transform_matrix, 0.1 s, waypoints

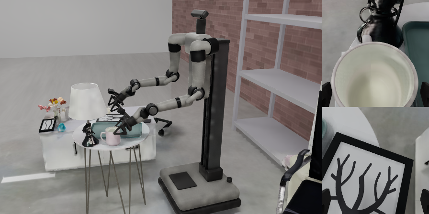R 586 -268 88, 74 -10 -67, 2 -99 17, 89. L 622 139 91, 84 -24 -48, -26 -96 2, 89. Base. Camera 884 1751 823, -30 -89 -34, -95 32 0
right matrix: 0.676 0.016 0.736 0.586 0.135 -0.986 -0.103 -0.268 0.724 0.169 -0.669 0.088; gripper: 0.089
left matrix: 0.471 -0.263 0.842 0.622 -0.114 -0.965 -0.237 0.139 0.875 0.016 -0.485 0.091; gripper: 0.089
base: 0.000 0.000 0.000

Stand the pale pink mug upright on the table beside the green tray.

left matrix: 0.481 -0.268 0.835 0.573 -0.125 -0.963 -0.237 0.150 0.868 0.009 -0.497 0.123; gripper: 0.090
base: -0.001 0.000 0.001
